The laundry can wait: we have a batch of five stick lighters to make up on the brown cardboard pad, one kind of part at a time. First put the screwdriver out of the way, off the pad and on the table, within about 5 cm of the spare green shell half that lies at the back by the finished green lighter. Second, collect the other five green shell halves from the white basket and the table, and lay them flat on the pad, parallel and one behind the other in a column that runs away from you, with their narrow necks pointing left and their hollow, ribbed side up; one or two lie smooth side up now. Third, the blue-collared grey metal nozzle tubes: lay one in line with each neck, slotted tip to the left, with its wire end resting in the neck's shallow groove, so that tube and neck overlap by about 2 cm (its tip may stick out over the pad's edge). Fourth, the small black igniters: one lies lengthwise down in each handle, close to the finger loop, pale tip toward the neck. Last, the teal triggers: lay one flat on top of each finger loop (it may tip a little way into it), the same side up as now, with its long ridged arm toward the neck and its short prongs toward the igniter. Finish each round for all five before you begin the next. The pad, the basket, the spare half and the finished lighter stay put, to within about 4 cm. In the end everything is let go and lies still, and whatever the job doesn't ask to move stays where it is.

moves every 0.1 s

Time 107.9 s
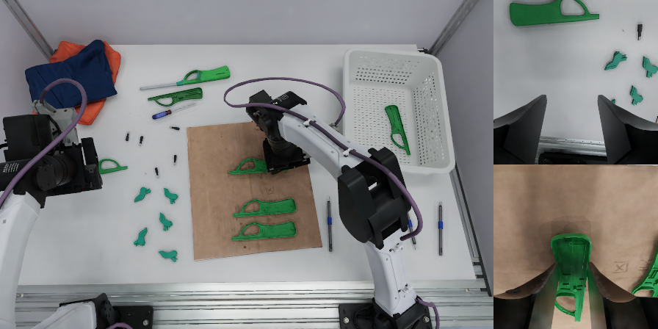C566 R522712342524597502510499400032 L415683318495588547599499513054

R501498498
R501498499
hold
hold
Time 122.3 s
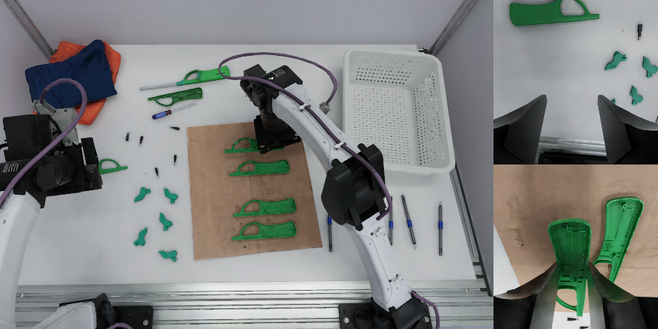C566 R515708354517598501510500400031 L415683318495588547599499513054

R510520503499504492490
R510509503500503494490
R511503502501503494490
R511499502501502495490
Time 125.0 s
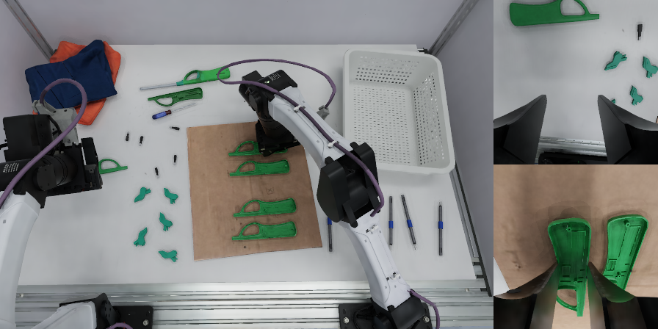C566 R517713355524597500507499400031 L415683318495588547599499513054

R499497500
R499497500
R502501502499501501490 L499502502498505501500
R504505503499502502490 L497504504496509503500
R504507503 L494509510492521505500
R503509503 L491511515490531507500
R502510501 L489513521489544507500
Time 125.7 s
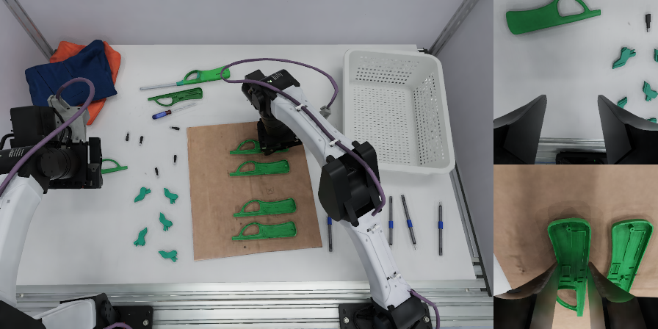C566 R518713356523597500505499400031 L414687322498592540600504495054

R501509499 L488516521488553507500
R501508498 L487518521488559505500
R501507498 L488518520489562502500
R500504499 L489519520492562498500
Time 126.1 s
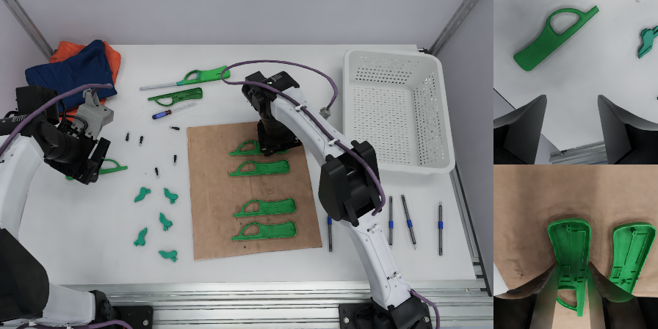C566 R518715356523597500505499400031 L408693330510596525584505447054

R500503499 L490520519494561495500
R501503498499500500514 L493522517497557492500
R501503498499500500511 L495524516499552490500
R501500499499500500509 L499526513500542489500
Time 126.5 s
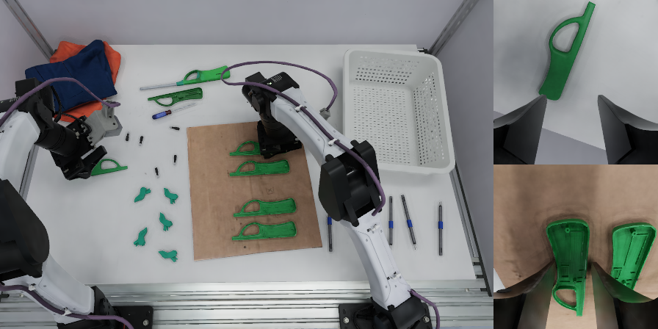C566 R518715355522597500505498400042 L403701336522597514552500415054

R501495500 L501527511501532489500
R501490500 L504523507501521491500
R501486500 L505517505501513493500
R501479500 L505508504501507494500
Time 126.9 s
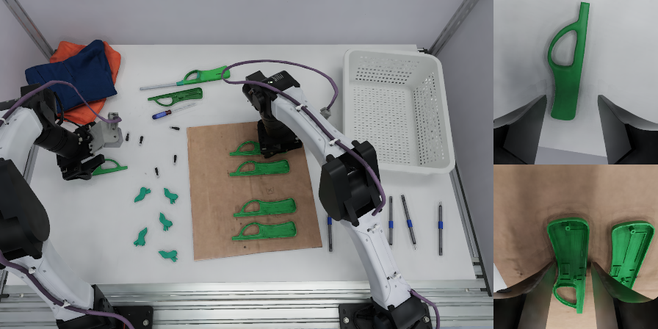C566 R518714356522598500505499400041 L402709339530595507529498404054

R501476500 L505503502501504494500
R501475498 L505501500500502495500
R502477496499500499500 L505500499499501495500
R505485493498498499500 L505500498499501495500
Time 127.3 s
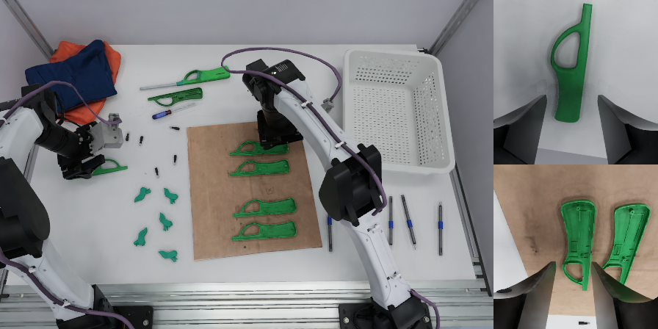C566 R517705357520598503505502400041 L402710340530595508527499404054

R507494490497497499500 L505500498499501495500
R511494488497493500500 L504500498499501495500
R513489488499490502500 L503499498499500497500
R516482489502485504500 L502499497
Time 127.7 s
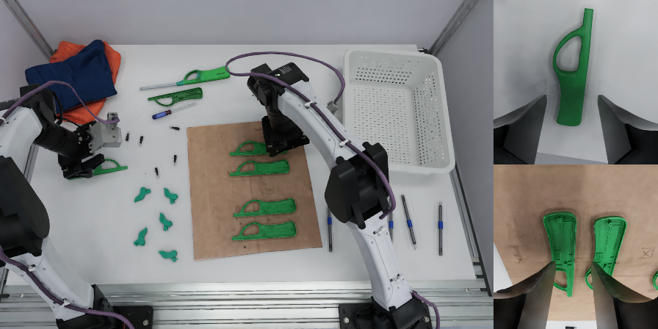C566 R521706352522598498510496401041 L403710341533594508527499404054

R519478489504480506500 L502499496
R523476486506474507500 L502499497
R525477484507469508500 L501499498
R530476480509463507500
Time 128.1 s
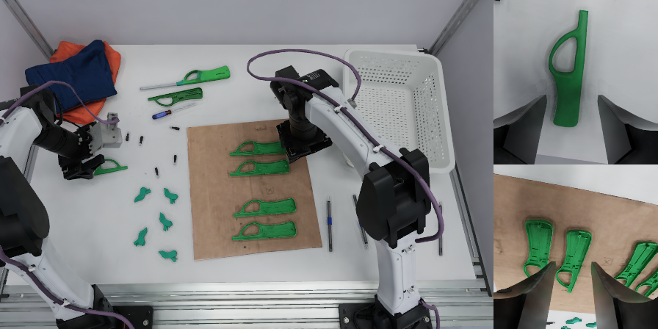C566 R531699344516599503531498405041 L403710340534594507527497404054

R533475478510458507500
R537474475512454505500
R539473475514451503500
R540473475515450500500
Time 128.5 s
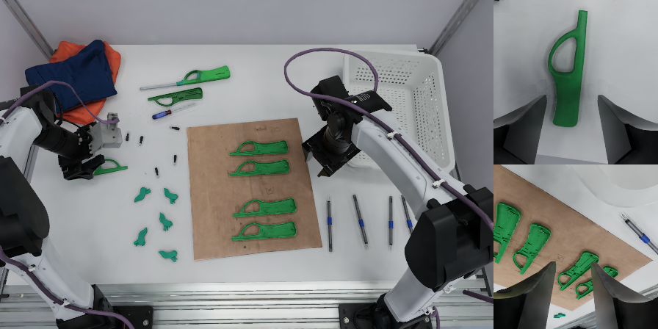C566 R546690333507599515565507424041 L403710340534594507527497404054

R540474475516449497500
R541474475517449493500
R542476473517449491500
R541477475517453488500
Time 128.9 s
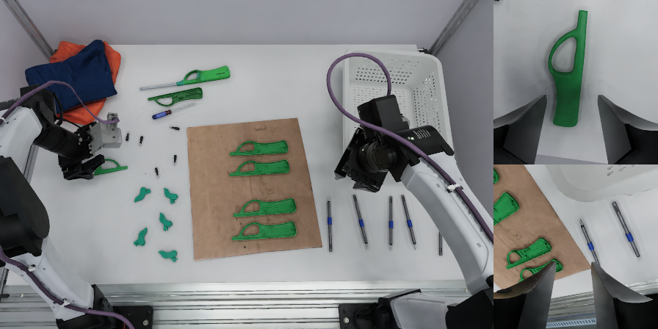C566 R560681321500595532591514460041 L403710340534594507527497404054

R539479478517456486500
R532483484514462486500
R527487488512467486500
R519492495508475489500
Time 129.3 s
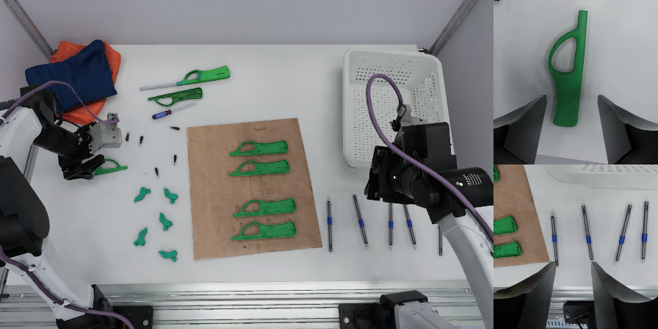C566 R571674313498589546600506493041 L403710340534594507527497404054

R513497498505481491500
R506500503503487494500
R502502505501492497500
R500503506501495498500
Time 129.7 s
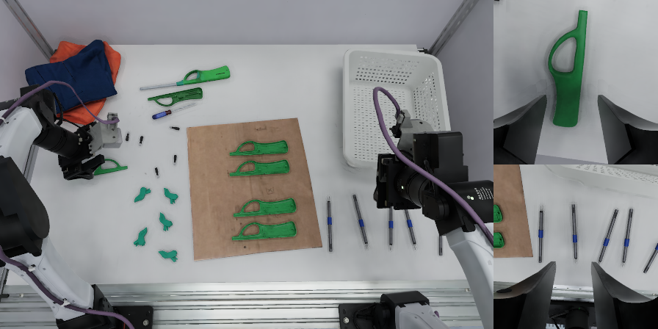C566 R574673311498587549600500505041 L403710340534594507527497404054

R499502507500497499500
R499502507
R499502508
R498502507
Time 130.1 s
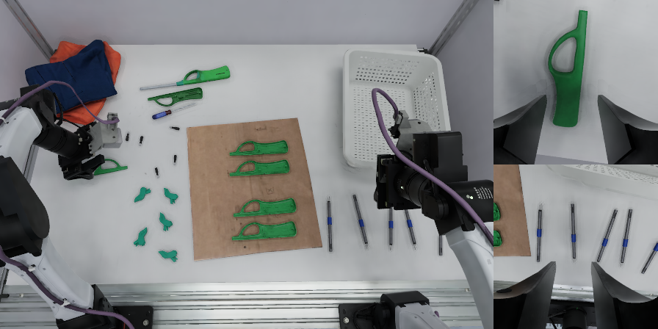C566 R574674311498588548600499506041 L403710340534594507527497404054

R498501507
R499499506
R499498505
R499497504
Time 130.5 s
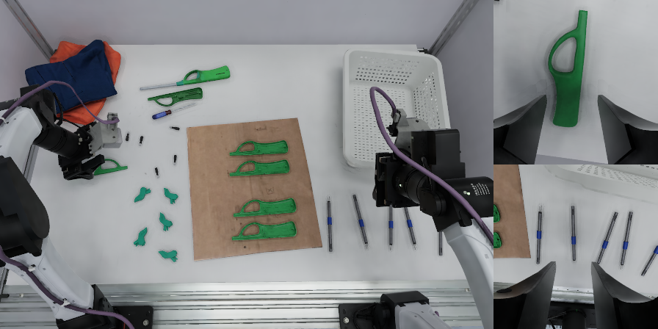C566 R574674313498588548600499507041 L403710340534594507527497404054

R499498502
R499498501
R500498501
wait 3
R499498500
hold
hold
R500498501
hold
hold
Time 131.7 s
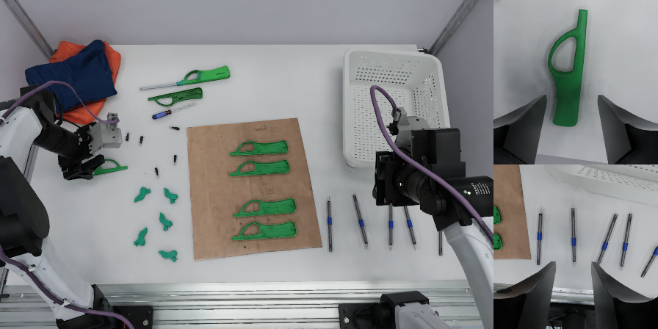C566 R574674313497587549600499507041 L403710340534594507527497404054

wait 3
L500509502
L500517504
L500521503
L500524500
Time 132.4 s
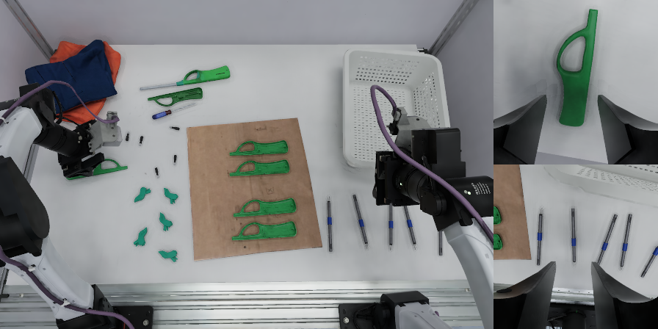C566 R574674313497587549600499507041 L402710342533594510527501404054

L502526495496501499500
L503527491495501498500
L503526489494501498500
L503524488494501498500
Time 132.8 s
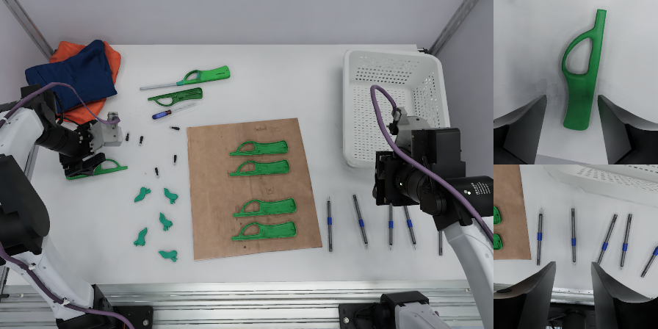C566 R574674313497587549600499507041 L402712343533594512527503404054

L504522489494501498500
L504521488494501498500
L504521488494501498500
L504520488494501498500
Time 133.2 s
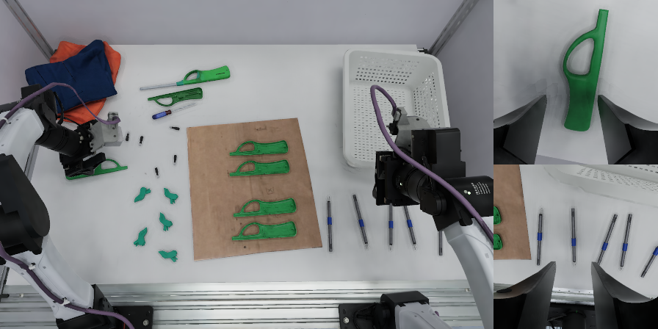C566 R574674313497587549600499507041 L402713344533594512527503404054

L504520488494501498500
L504518489494501498500
L502511493496501499500
L501503498
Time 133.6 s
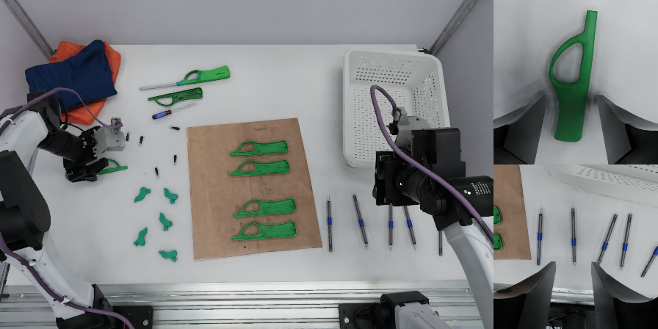C566 R574674313497587549600499507041 L403717341534594507527498404054

L501502498
L501502499
R495499501503503504500 L501501499
R489498503506505507500 L501500499
R474496508513511516500 L501500499499500499470
R461494512519515523500 L501500499500500499470
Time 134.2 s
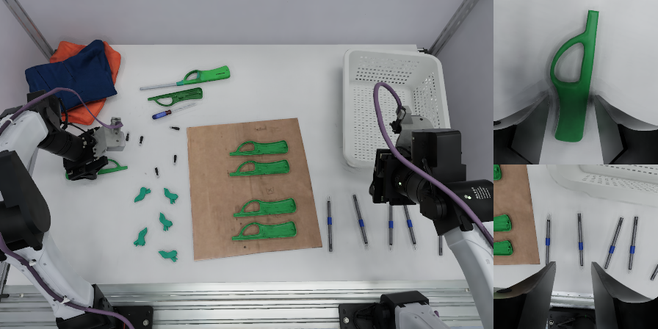C566 R571673314494584554600506501041 L403717341534594508527498404039

R449495515523518534500 L501491499500500499478
R444492520524520541500 L501482498499500499492
R444489524523520546500 L511465499498495496492
R444486527521518548500 L520447500498489493492
